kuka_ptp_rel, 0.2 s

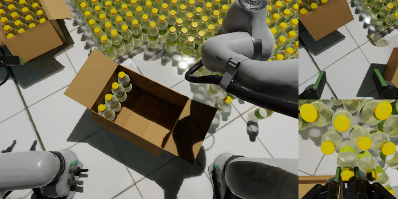R joints 1 -14 13 -145 4 131 39, 420 -284 202, -1 -1 -100, -43 -90 1, 30. L joints 6 -62 7 -161 1 125 10, 343 445 370, 44 -2 -90, 3 -100 4, 90. Camera 57 -47 925, 28 3 -96, 2 -100 -3

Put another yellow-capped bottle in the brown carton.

R: PTP_REL {A1 0.65, A2 -3.87, A3 0.58, A4 4.92, A5 0.66, A6 -8.66, A7 1.24}
R: GRIP(0.0)
